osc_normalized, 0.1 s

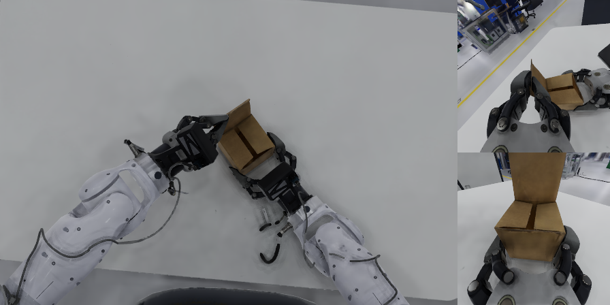R 409 -24 43, 73 68 -6, 68 -73 -1, 92. L 446 26 170, 67 -72 -18, -72 -57 -39, 2. Camera 214 1 1211, 16 1 -99, 7 -100 0

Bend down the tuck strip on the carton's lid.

[-0.005, 0.001, -0.009, -0.009, 0.009, 0.005, 0.03, 0.004, 0.004, -0.007, 0.083, -0.098, -0.003, 0.97]
